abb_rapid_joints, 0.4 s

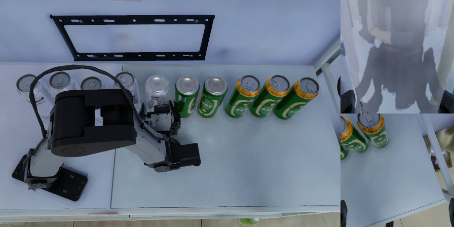R joints -12 77 97 -83 -7 -12, 278 -349 309, 47 2 -89, 4 -100 -1, 98. L joints -63 124 52 -10 -87 -82, 292 105 51, 89 44 -6, 45 -89 3, 79. Camera -22 -20 713, 42 11 -90, 33 -94 4
T_ROB_R: MoveAbsJ [-12.1,77.2,97.2,-83.1,-6.7,-12.4], vmax, fine, tool0;
T_ROB_R: g_MoveTo 98.1;
T_ROB_L: MoveAbsJ [-63.1,123.7,52.4,-9.8,-86.9,-82.4], vmax, fine, tool0;
T_ROB_L: g_MoveTo 78.7;

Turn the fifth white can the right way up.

T_ROB_R: g_MoveTo 98.2;
T_ROB_L: MoveAbsJ [-61.6,125.1,53.3,-8.6,-87.7,-80.6], vmax, fine, tool0;
T_ROB_L: g_MoveTo 79.1;
